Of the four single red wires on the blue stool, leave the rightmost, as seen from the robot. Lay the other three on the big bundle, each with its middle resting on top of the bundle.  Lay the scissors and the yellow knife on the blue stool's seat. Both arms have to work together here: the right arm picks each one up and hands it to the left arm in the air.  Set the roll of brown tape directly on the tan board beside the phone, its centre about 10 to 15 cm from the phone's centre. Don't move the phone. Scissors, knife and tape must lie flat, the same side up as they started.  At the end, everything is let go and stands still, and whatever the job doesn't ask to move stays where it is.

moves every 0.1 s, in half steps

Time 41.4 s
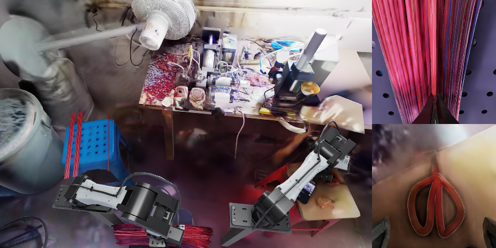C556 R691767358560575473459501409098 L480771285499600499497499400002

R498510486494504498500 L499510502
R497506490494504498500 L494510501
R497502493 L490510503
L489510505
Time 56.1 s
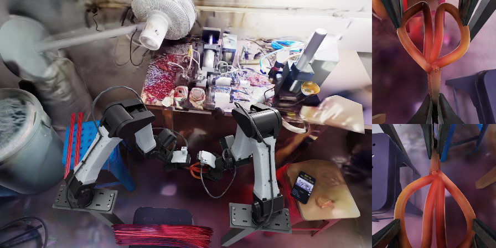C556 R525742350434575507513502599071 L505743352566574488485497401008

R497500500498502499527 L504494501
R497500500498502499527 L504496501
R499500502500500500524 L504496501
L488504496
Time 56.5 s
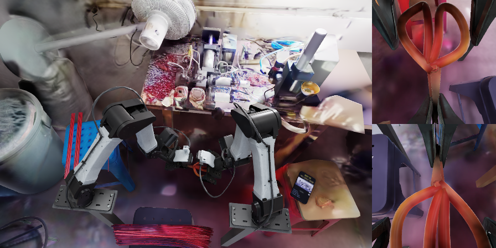C556 R524742351435575507515503599097 L508741353569571489483501401008

R517482497 L477512494494496508493
R531468495 L477512491494496508494
R548450498501500498500 L460518501493488510494
R558436505502500497500 L446522513492482511494
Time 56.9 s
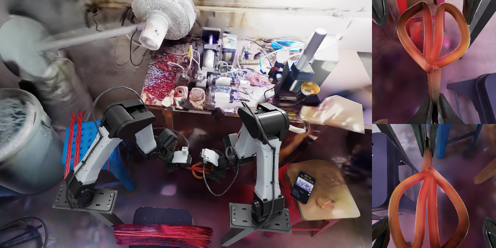C556 R529738352436576509518502598097 L505742352568573488484498401008

R576438520499506484487 L418528539491464513494
R595448532493512473487 L397530561491450513494
R615454546488518459480 L373538574489436515494
R629456553485520450486 L364542580491430516494
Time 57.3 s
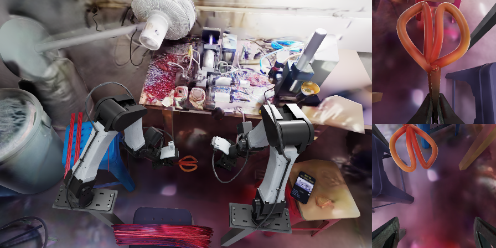C556 R544729363447583517529498596075 L489746359565576499509491401008

R637452549484518444479 L360546582491424516494
R641452540479516440486 L354548580494422515493
R643448534476512438480 L352546579495422514494
R645444535472510436487 L351544577498420513494
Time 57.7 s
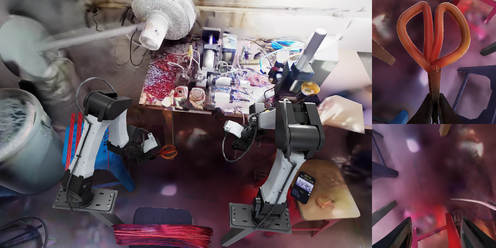C556 R564720377474595519540493592049 L466752371556581519548487413008

R642438538469506433482 L350542579501420513494
R642440536465502433489 L349540576502420514494
R635446528460500432494 L346540577503422512494
R630444525459498431500 L345538576506422512493
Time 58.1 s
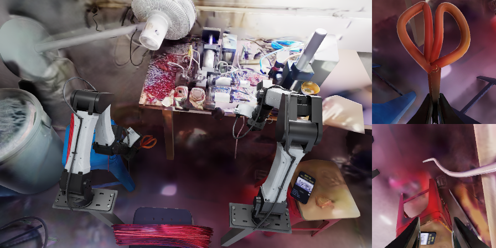C556 R584709391507599512541486590035 L443758382541583538579489439008

R608442521462494436500 L342536579510422510494
R589438520467490439500 L340534575512424511494
R563448506471490452500 L340532572515426511494
R546458498473488459500 L337532570516428509494
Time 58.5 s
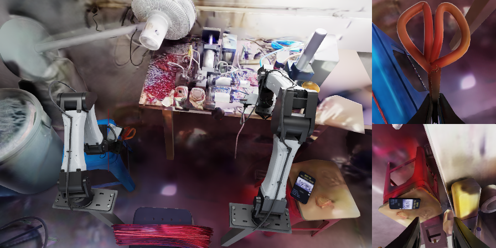C556 R596700400532595504538483591035 L419763394521581555596494472008

R525476486477490474500 L339530566519430508494
R514488481480490483500 L340528562519432508494
R512496479483492490500 L357524552519440508494
R509498484487494493500 L372522544517448507494
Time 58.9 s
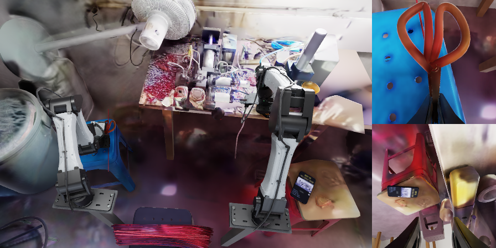C556 R598698399539592500535485592035 L397767405501576565600497502008

R507498490489494495500 L400518529514458508494
R507498490491494496500 L420516519511466505494
R505498494492494497500 L448510507506476505494
R502498494494496498500 L467508501504484505494
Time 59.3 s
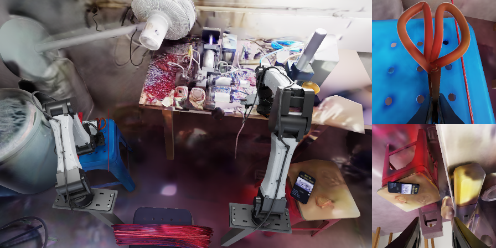C556 R599698398541591498533488594035 L387769409492572569599497515008

L477506498503488507494
L481506496503490507494
L482506497501490506494
L482506497501490506494
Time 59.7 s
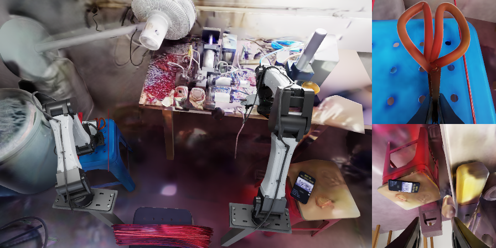C556 R599698398541591497532489594035 L387769408490572569599498517008

L484504498501492506494
L488502499502494504494
L493500500
L494498501
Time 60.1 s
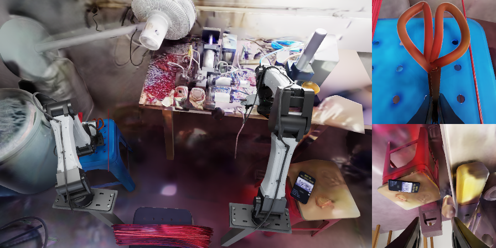C556 R599698398541591497532489594035 L385769408487571569598499520008

hold
hold
hold
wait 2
R495498521502494504500 L502504501496500499494
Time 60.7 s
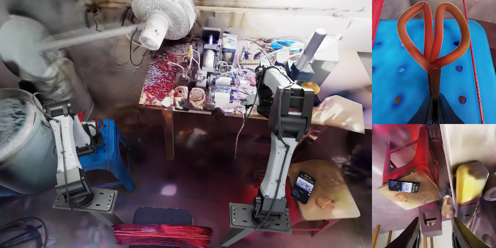C556 R599698398541591497532489594035 L385769408486571569598499520008

R491496540503490507500 L500510500490500500494
R488502555499482509500 L500516500484502498494
R483510554493478513500 L501520498480502498494
R483524534488478513500 L505524496481502499494
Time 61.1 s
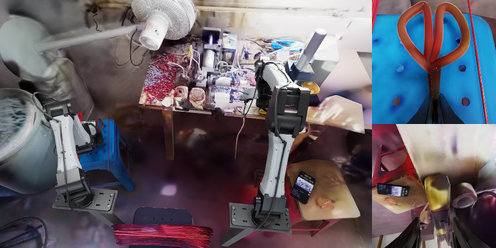C556 R598698408539592502526487596035 L384772409487574565598499521008

R483534517483482513500 L505522496486502499494
R484538501482486512500 L505524496490502500494
R486536499485490511500 L505528494492504501494
R486536495485492511500 L508528489490504500494
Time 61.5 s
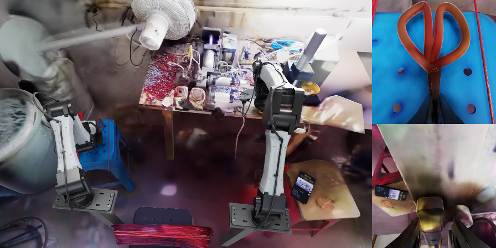C556 R596703411535594497521495598035 L383773410486575564598500521008

R485534494487494511500 L512524484490504500494
R488528496491496509500 L511514485493504500494
R489526495494496508500 L509510491494504501494
R491520496495498506500 L509510491494504501518
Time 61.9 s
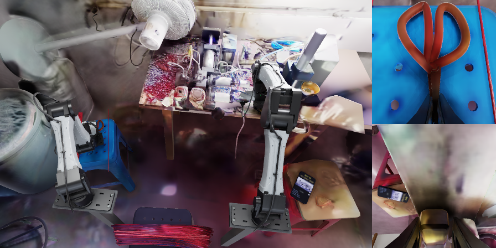C556 R595706410533594494519499598035 L383775410486576563598500521009

R493508500498498506500 L509510491494504501518
R494504498499498504465 L507510490494502501514
R496504499499498504465 L507510490494502501500
R497504498499498504474 L507494490494502498500
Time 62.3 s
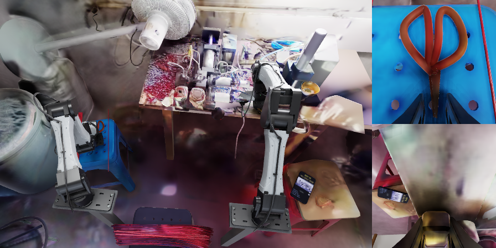C556 R595706410532594494519500598027 L383775409486577563598501521024

R498504499499498502474 L506476492
R498504499499498502474 L505450494
R498504499 L500418507
R497496490499504502490 L491392526506500502500
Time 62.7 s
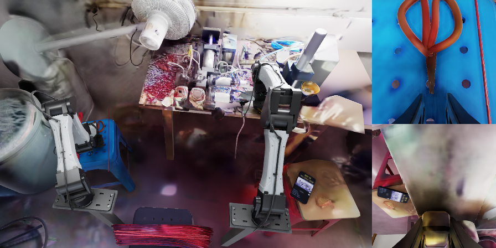C556 R595706410532594494518500598027 L385771405487580558598501520024

R498488482499508502490 L491388530509500504500
R497482473497512500490 L493408520506500502500
R496476465496516502490 L500432507
R497468456496524502490 L502458501
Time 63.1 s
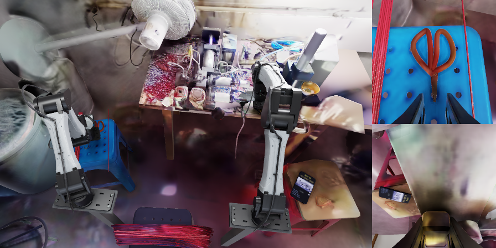C556 R595706409532594493520500598027 L384759408487578561598501520024

R497462446497528500490 L502472501
R499464433497538500490 L501478506
R502464425498544499490 L499478509
R506470437502544497490 L497476510
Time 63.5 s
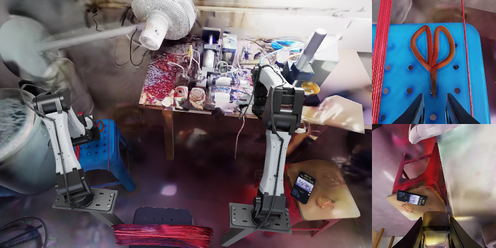C556 R593707400528595485533506594027 L384758407487579560598501520024

R509472453506542495490 L497478510
R513468475509532494490 L499484509
R516462492512522494490 L500494503
R516458502513514492490
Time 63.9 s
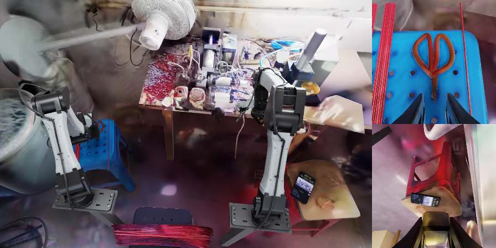C556 R592708395526595480543507590027 L384756408487578561598501520024

R515458503512512494490
R513458502510510493490
R513460502510510493490
R513462502507508493490
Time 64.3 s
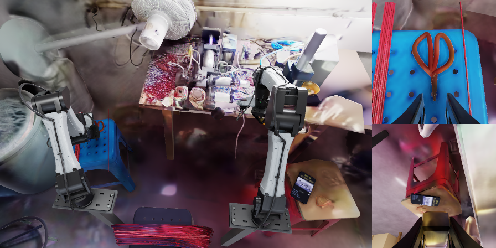C556 R593705396526595483546503589027 L384756408487578561598501520024

R511474498505504494490
R509492494
R505502494
R502504494
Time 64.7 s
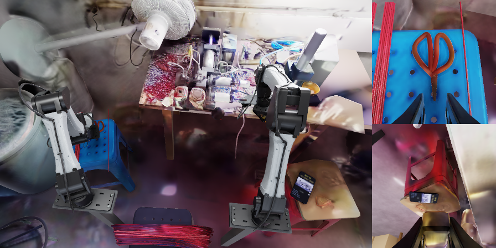C556 R594703396528595485548500588027 L384756408487578561598501520024

R501504496
R500504497
R498504499
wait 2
R492512487499506509490 L517498490493502500500
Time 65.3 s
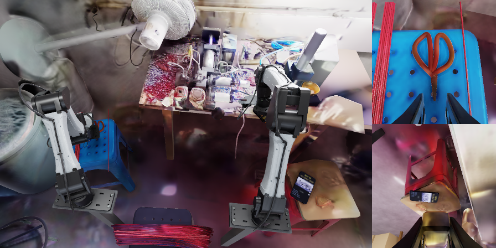C556 R594703395528595484548501588027 L384756408487578561598501520024

R485520477498514516490 L536494481486506499500
R464534454499530529490 L568488460473512500505
R446538444505546538490 L589480445466514500505
R419540434507560545490 L605478425456518503508
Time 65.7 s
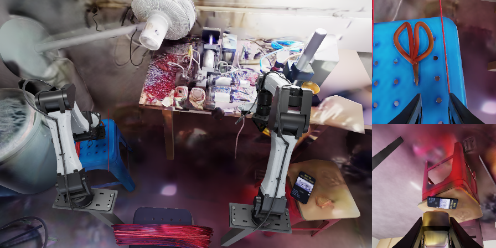C556 R590709384515596474559512580027 L396752404491584553599503511030

R399540435507570549490 L614480410449522503505
R390542443503580547490 L616482396447524506507
R389544452500584544490 L614484385444526506505
R392546462492588539490 L612482379444528509507
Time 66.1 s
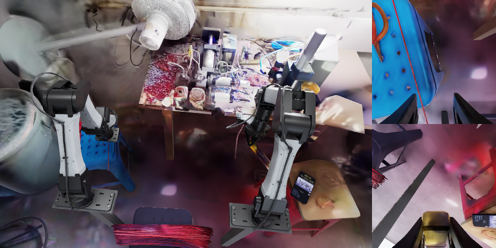C556 R577717369487594469579528554027 L417746393497593536599506491038

R392544469487590535490 L608480378445530512505
R385548474479590529490 L606474377446532513507
R378552474473590527490 L602470376448532514505
R362562470465586524490 L600466382452534515507
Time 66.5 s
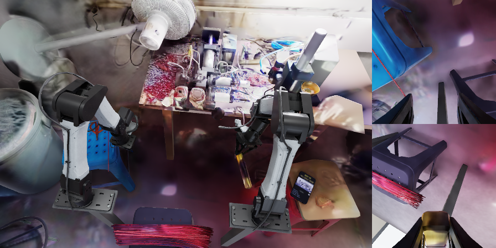C556 R563724361465588469590541514027 L439741378499599516594506467047

R354572464456584523490 L599460389457534516505
R349582460448580521490 L597456392462534515506
R348582465444578519490 L597454392462532515500
R349578473445572512490 L595452391465532514500
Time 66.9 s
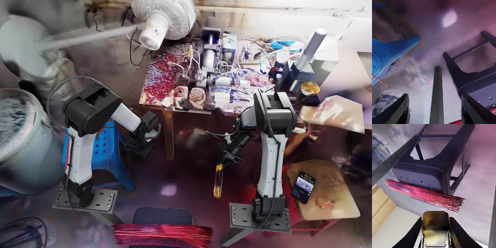C556 R543736352450578462587542473027 L459734365496600503582505444054

R352572477445568508490 L595450391468532514500
R357564486451560497490 L591452391471530513500
R363556492454554489490 L586456394475528514500
R372544504457550484490 L569466404478524516500
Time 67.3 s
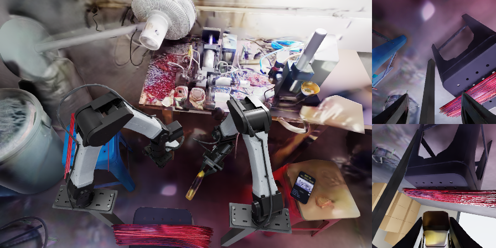C556 R523746347447573457580526446027 L479727350494600496568501426054

R376536512460550484490 L553478413480522518500
R394524510461550486490 L525492427483514520500
R409518503458548490490 L506504437485510521500
R430512499460542494490 L488508459486502519500
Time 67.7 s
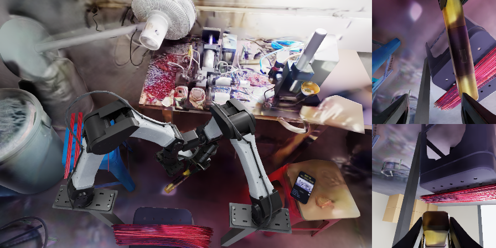C556 R509750349446573457569509428027 L489723341492599494558500419054

R442510498464534499490 L480510476490498517500
R459506495473524503490 L478510486491496516500
R471504492481514506490 L478512489492496514500
R478504489487508508490 L479510492493496513500
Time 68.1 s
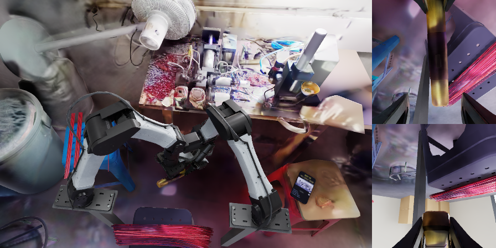C556 R505750350444571457561500421027 L489723339490599493558500418054

R481506489490504510490 L480510493493496513500
R483506490492502511490 L483508493493496510500
R483506490492502511490 L489504495495498506500
R484504491493502510490 L495502496
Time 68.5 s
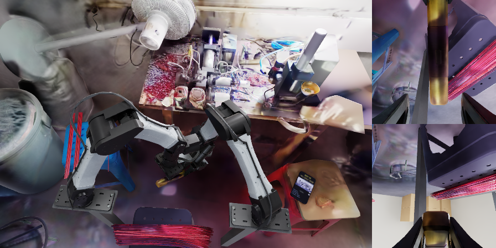C556 R504751349442569456560498420027 L487725338485598490559501419054

R487500493497500508490
R490498500
R496498502
hold
